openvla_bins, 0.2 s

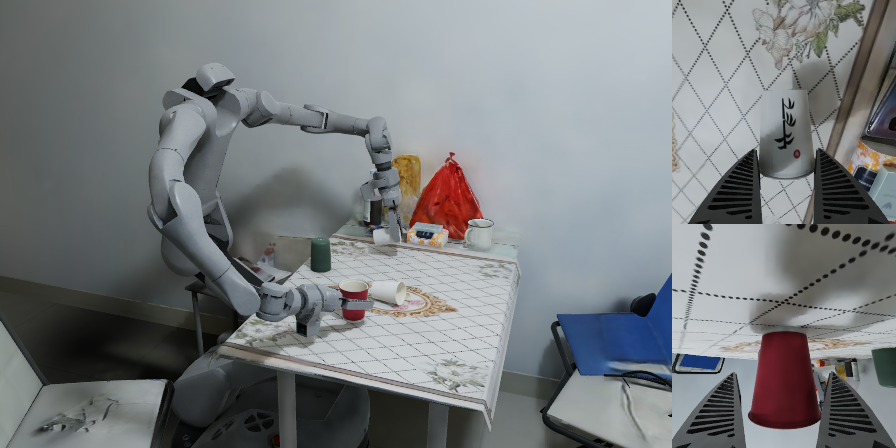R 48 210 1756, 61 6 79, -77 -22 60, 117. L 220 36 2178, 23 94 27, 20 -31 93, 75. Camera 868, 0 -94 -34

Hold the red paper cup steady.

130 129 130 127 128 128 251 128 128 128 128 128 128 150
